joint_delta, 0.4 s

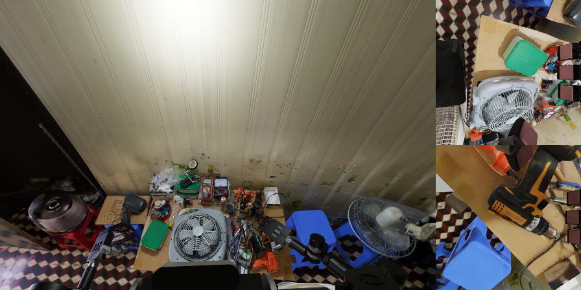R joints 130 -48 -159 -74 -14 -6 53, 430 -388 111, -14 67 -73, 91 -21 -37, 95, tips -32 87 166, 15 189 210, 11 216 187, 12 234 156. L joints 104 56 87 89 6 11 102, 387 446 305, 46 -88 15, -68 -24 69, 84, tips -26 -96 159, -2 -183 189, -7 -206 164, -9 -223 134. Camera -48 -41 1521, 69 -2 -73, -4 -100 -1

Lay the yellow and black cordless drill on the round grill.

R491493510512496492494500t499500499i501500500m500500500r500500500 L500500500500500500500499t500500500i500500500m500500500r500500500
